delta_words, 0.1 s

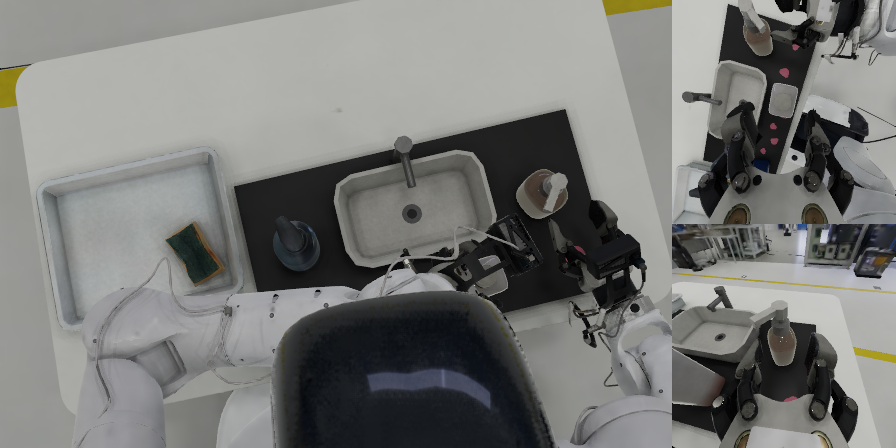R 348 1211 200, -40 13 91, 92 0 40, 63. L 189 1111 95, 48 84 27, 50 -1 -87, 64. Camera 1348, 0 99 15, 100 0 0

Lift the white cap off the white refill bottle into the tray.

R right 0 close 1 L left 1 down 1 away 1 tipaway 0 close 1
